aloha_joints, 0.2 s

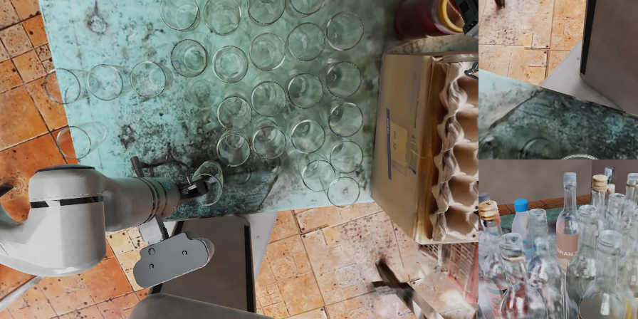R joints 15 123 -84 -88 -162 -46 173, 517 -225 243, 80 13 -58, 14 -99 -3, 64. L joints -33 -96 150 100 117 65 -108, 116 71 124, -25 -29 -92, -65 75 -6, 7. Camera 353 54 689, -26 -7 -96, 27 -96 0
[-0.580, -1.675, 2.611, 1.750, 2.036, 1.133, -1.888, 0.11, 0.257, 2.138, -1.458, -1.538, -2.821, -0.803, 3.021, 1.00]

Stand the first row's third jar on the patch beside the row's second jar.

[-0.401, -1.476, 2.570, 1.825, 2.013, 1.043, -1.858, 0.00, 0.257, 2.138, -1.458, -1.538, -2.821, -0.803, 3.021, 1.00]
